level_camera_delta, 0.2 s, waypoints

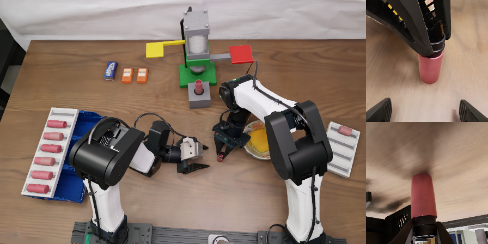R 62 799 256, -31 81 -49, 78 -9 -63, 19. L 9 835 258, 91 41 3, 3 0 -100, 58. Camera 856, -7 90 42, 100 8 0

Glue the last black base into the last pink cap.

R500500500500500500493 L500500500500500500500
